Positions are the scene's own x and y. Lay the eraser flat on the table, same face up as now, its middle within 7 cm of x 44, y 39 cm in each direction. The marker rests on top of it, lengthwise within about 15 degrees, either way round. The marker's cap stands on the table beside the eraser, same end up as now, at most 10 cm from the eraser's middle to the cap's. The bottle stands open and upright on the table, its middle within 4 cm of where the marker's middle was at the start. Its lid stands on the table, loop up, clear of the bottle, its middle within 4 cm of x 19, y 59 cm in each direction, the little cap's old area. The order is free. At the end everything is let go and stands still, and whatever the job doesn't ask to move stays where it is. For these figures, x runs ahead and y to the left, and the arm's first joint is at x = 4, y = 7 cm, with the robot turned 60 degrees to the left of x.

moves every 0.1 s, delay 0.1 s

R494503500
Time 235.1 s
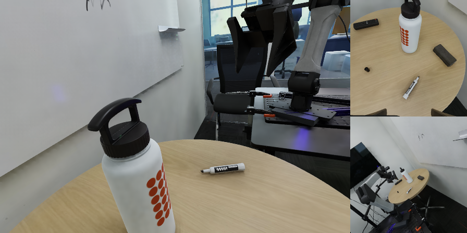C525 R539524348440568459442498581073

R487506501499499501500
R471516501499495504500
R458529503499492504500
R449548505501486504500
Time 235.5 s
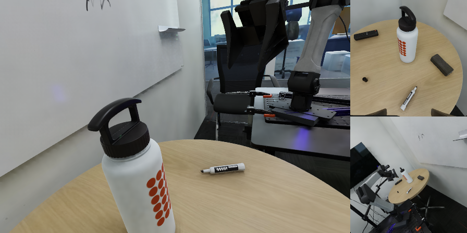C525 R528520348432557454442497582073

R447563504501481502500
R447565503500478503500
R449562501498476504500
R450560499497475504500
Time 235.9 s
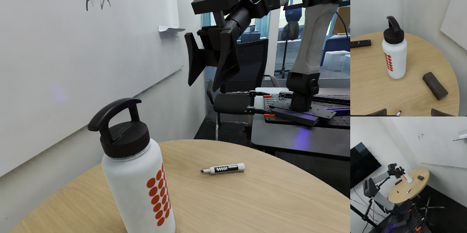C525 R507531350432548445434493575073

R450560498496475504500
R447553497494476505500
R442541496492477507500
R441535496491478508500
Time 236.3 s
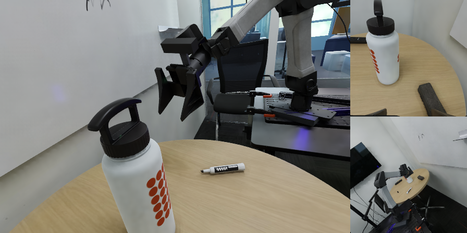C525 R483549352442539428420491560073

R441537497491479508500
R446539498491480506500
R451541499491481505500
R467534499492483504500
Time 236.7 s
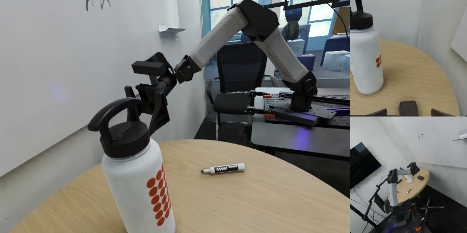C525 R460558352452525416412488546073

R481528499493485502500
R497528498495490499500
R506533498497493496500
R510539499499496493500
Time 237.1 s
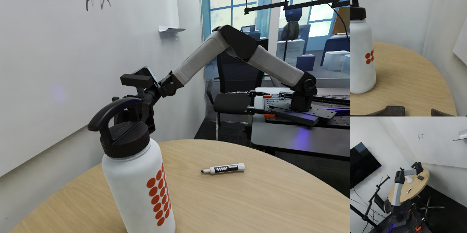C525 R455562352460518410408486538073

R510544501500498491500
R508539502500499492500
R508533502500499493500
R507529502500499494500
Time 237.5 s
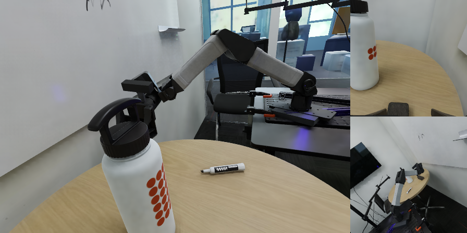C525 R455566351462519410408489537073

R507528502500499494500
R507528502500499494500
R507528502500499494500
R506525502500499495500
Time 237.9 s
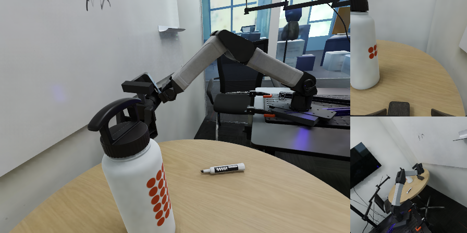C525 R456568351462519409407490536073

R505517502500500496500
R503509503
R502504502
R501502501
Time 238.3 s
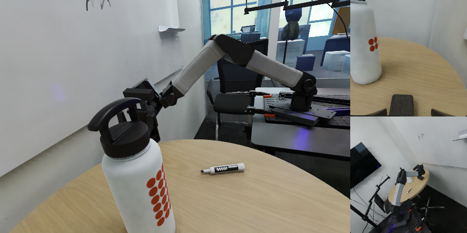C525 R457573352463521409407493536073

R501502500
hold
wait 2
R502506501
R505512502500501499500
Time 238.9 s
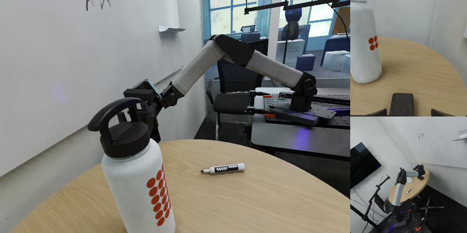C525 R457574352463521409407494536073

R508523502500501497500
R509531503501501494500
R506529503501501494500
R504526503501501495500
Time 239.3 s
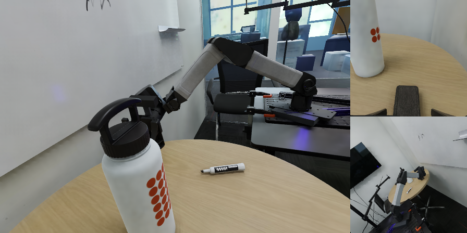C525 R460581352464523409407498536073

R502516502500501497500
R500507502
R499502502
R498500502
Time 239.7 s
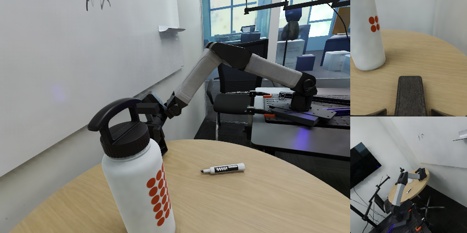C525 R461585352465524409407500536073

R498500502
R499500501
hold
hold
hold
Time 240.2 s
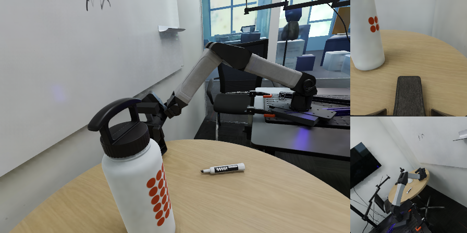C525 R461585353464523410407499537073

hold
R500501500500500499461
R500501500500500500461
R500501500500500500476
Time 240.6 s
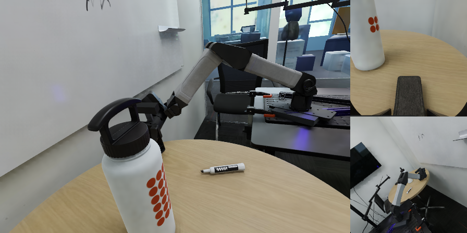C525 R461585353464523410407500537044

R500501500500500500491
R500501500500500500491
R500501500501500500491
R498494500500500501490
R496488500500500502490
R496483500500502503490
R495479500500503504490
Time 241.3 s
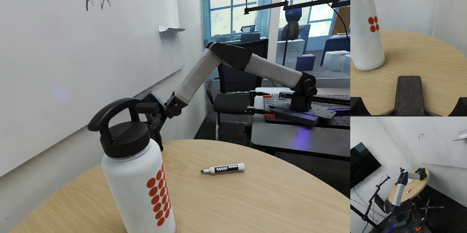C525 R461585353464523410407500537044

R500474501500511503490
R506468502500518502490
R516464504500527499490
R521460504499532499490
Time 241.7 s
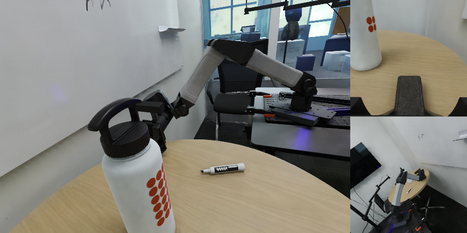C525 R465585356450523416414498551044

R524460503499536500490
R524463505498538501490
R524474511498540501490
R524485516498541500490
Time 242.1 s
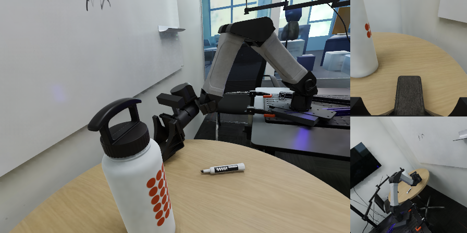C525 R478581356426525437435499576044

R519493518498539500490
R515495518498536502490
R505492515498528504490
R500494514498522503490
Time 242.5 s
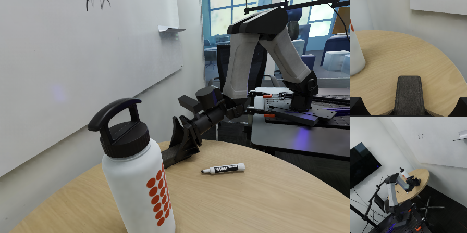C525 R486584358410526464463499593044

R496497511499514502490
R496501506499508502490
R498501500500504501490
R499499497
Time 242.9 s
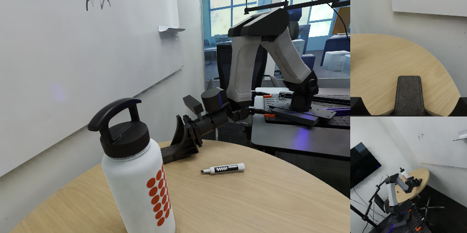C525 R485585362406524475474499597044

R499498497
R499498497
R500498497
R499498497
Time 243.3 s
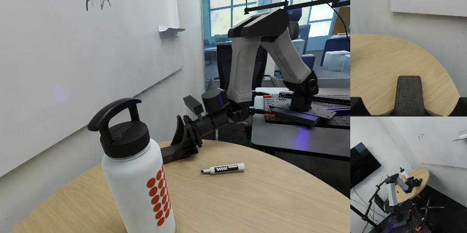C525 R485585362406524476475499597044

R499498497
R499498497
R499498497
R499498497
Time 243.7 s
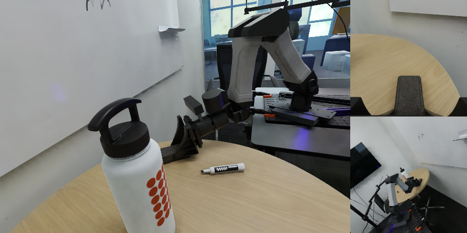C525 R485585362406524477476499597044

R499498497
R499498498
R500498498
R500498498
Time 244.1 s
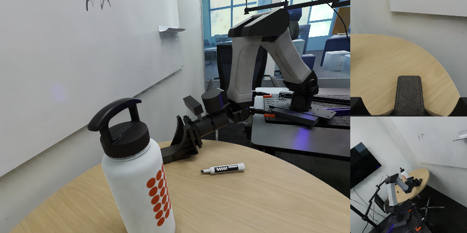C525 R485585362406524477476499597044

R500498499
R500498499
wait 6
R500498499500500501531
R499498499500499501531
R499495499499500502523
R497493501
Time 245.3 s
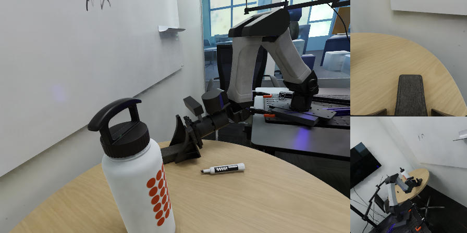C525 R485585361406525476475499597075

R496487501499500504500
R494481500498500505500
R491468499497500508500
R488455499497501510500
R489454498497501509500
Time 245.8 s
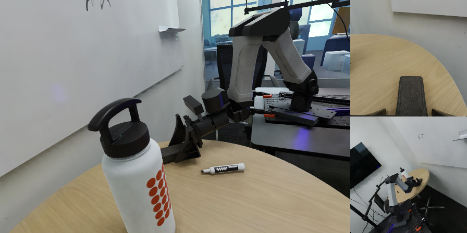C525 R484582361406523476475499597075

R491461498497502507500
R504470491498504500500
R515474485498506494500
R530468474497509490500
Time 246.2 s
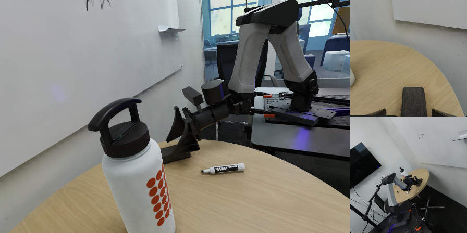C525 R487576357407527476474499597075

R540465470496513488500
R548470469495516486500
R548475469494518486500
R539478473492519487500
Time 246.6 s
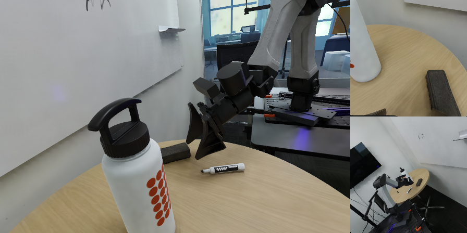C525 R507572343416551482480501598075

R528474473490520490500
R511473480489518496488
R500476486488515499488
R495489496492511500500
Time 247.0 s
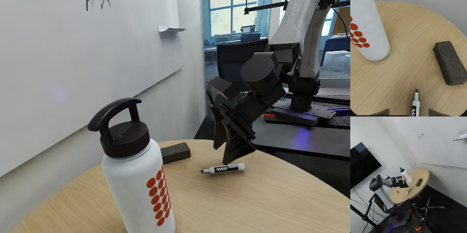C525 R518571336423564491493506600059

R495501502497508500500
R495506503500505500500
R496512504502504499500
R496512503502503500500
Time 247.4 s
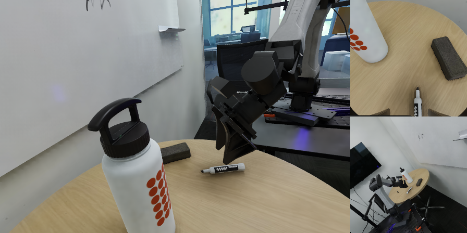C525 R518571336424565493497508600062

R496509503501503500500
R495504503
R495503502
R495503502
R495503502
R496502502
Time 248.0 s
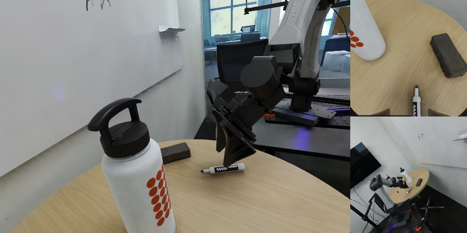C525 R518574337425566495498507600062

R496501501
R496499501
R497499501
R498499500
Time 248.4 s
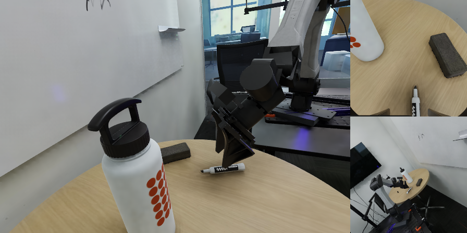C525 R518574337425565496500506600062

R499499499
hold
hold
R500505501501500499500
R502512502502499498500
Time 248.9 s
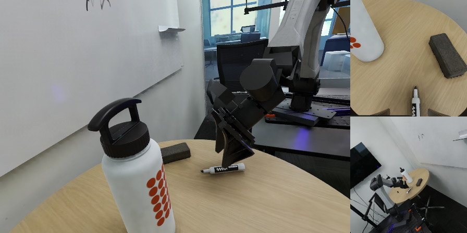C525 R518574337424565496500506600062

R505524505504499495500
R509534509506499493500
R510533510507499493500
R509527509506499494500
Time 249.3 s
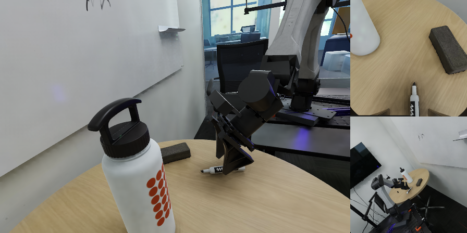C525 R519582338428569499500502600062

R507516507504499496500
R506509506502499497500
R505505505
R505505505
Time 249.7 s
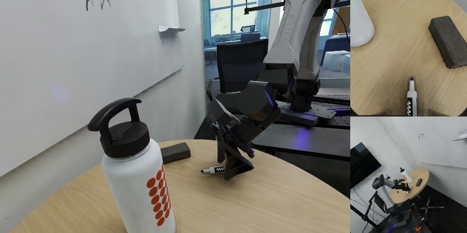C525 R520585338429571500500500600062

R505505505
R505505505
R505505505
R505505504
R504504504
R503502502
hold
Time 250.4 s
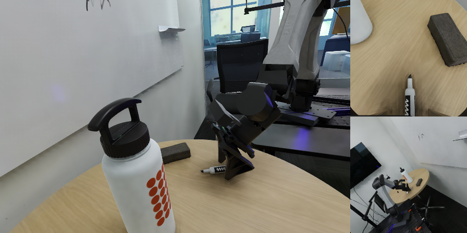C525 R521586340430572500500499600062

hold
hold
hold
R500499500500500500460
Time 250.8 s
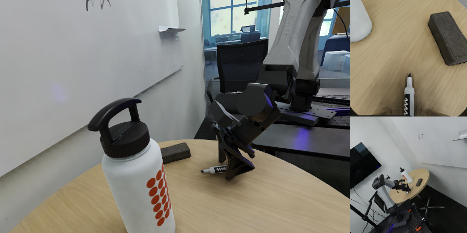C525 R521587340431572500499499600062

R500499500500500500460
R500499499500500500460
R500499500500500500481
R499498500500500501493
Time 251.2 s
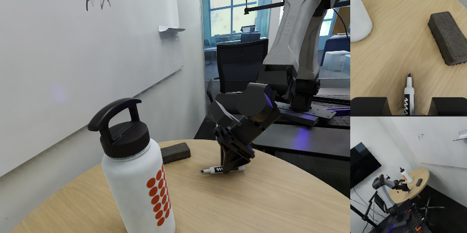C525 R521587340431572500499499600015

R499499500500500501493
R500499500500500500493
R498492498499500502490
R496485496497500503490
R494482496497500504490
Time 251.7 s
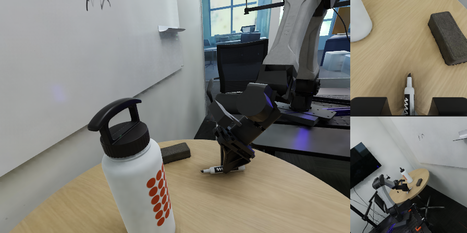C525 R521587340431572500499499600015

R492478496497499504490
R482474503498497503490
R472470510498494502490
R453464518499492502490
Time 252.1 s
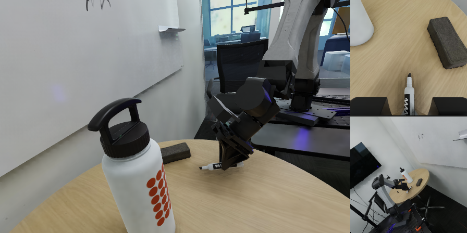C525 R519584343431572499498499600015

R439457520498489503490
R431460522498486504490
R432470525499484503490
R441490524501483501490
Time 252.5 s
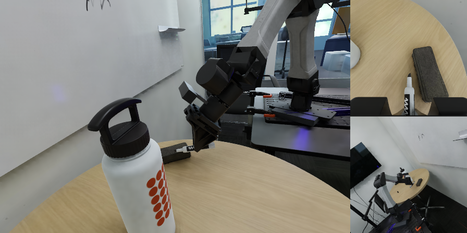C525 R498572354429570494492501600015

R451507523503483499490
R468515512502485498490
R479514503501487499490
R486510495500491500490
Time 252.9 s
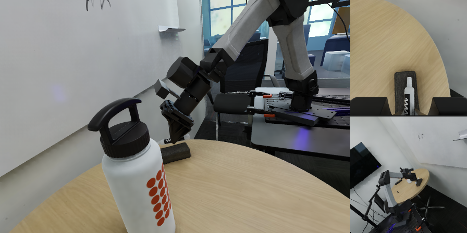C525 R487576364432572488481498598015

R489509492500493501490
R489504493499496502490
R490501495499498502490
R490499496
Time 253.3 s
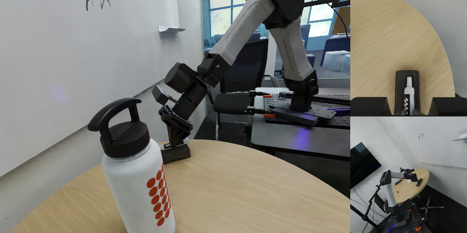C525 R486578363433573485476499597015

R491500497
R491500497
R491500497
R492499497
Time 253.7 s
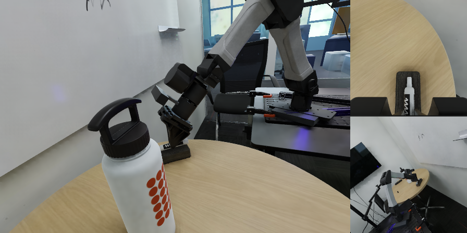C525 R485578362433572484476499597015

R494498498
R496497499
hold
hold
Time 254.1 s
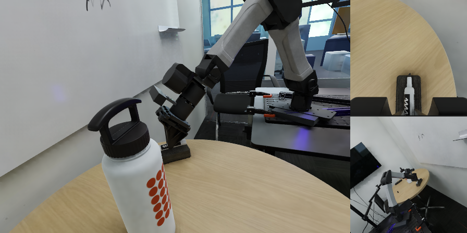C525 R484578362432572484476499597015

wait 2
R501503500
R501506500501500499490
R502506501501500499532
R502505501501500498532
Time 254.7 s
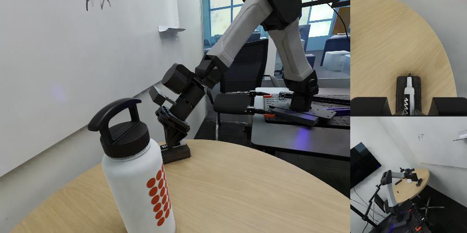C525 R484579362432572484476499597020

R502502501500500499527
R502501500500500499505
R503502501
R502502500
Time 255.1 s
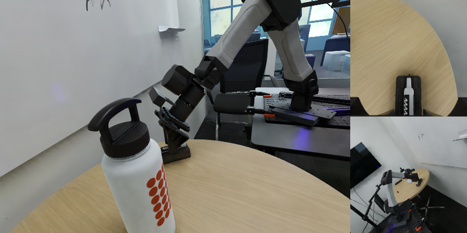C525 R483579362432572484476499597046

R502502500
R502502501
R501500500
R501498500500500500500
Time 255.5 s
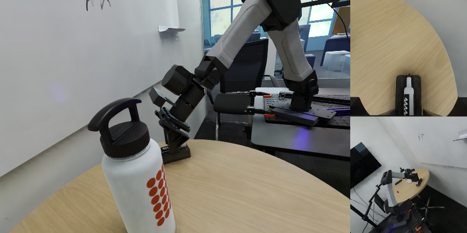C525 R484579362433572484476499597046

R499490500500500502500
R497483499499500504500
R494470498498500507500
R492457497497500510500
R493455496497499510500
R494456494497499509500
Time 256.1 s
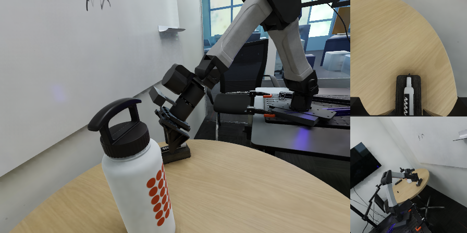C525 R483576361431571483476499597046

R507466483498496506500
R519476472499494504500
R537481455500491502500
R553486441500489500500
